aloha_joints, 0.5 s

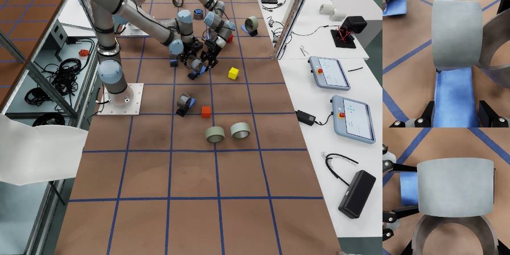R joints 108 -78 125 -142 -93 -295, 421 -111 63, 8 -2 -100, -74 -67 -5, 80. L joints -108 -139 -77 -82 49 129, 506 -118 14, -55 -52 -65, -69 72 1, 54. Camera 430 -1154 989, -1 50 -86, 100 0 -1
[-1.883, -2.428, -1.338, -1.439, 0.847, 2.256, 0.61, 1.880, -1.369, 2.175, -2.471, -1.618, -5.143, 0.90]

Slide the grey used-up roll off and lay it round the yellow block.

[-1.883, -2.392, -1.331, -1.481, 0.847, 2.255, 0.15, 1.912, -1.430, 2.149, -2.383, -1.621, -5.111, 0.45]
